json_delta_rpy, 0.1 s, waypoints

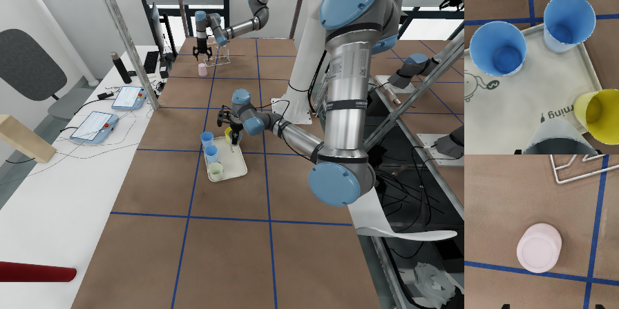R 672 -425 140, 6 9 -99, -99 -8 -6, 87. L 390 387 133, 9 -12 -99, -9 -99 11, 76. Camera 377 1052 914, 3 -58 -82, -100 -4 -1

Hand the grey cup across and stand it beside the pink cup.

{"right": {"position": {"x": -28.1, "y": 54.6, "z": 62.0}, "rotation": {"roll": 4.9, "pitch": -4.7, "yaw": 5.5}}, "left": {"position": {"x": 9.9, "y": -45.3, "z": 56.1}, "rotation": {"roll": -8.5, "pitch": -7.6, "yaw": -4.8}, "grip": 0.42}}
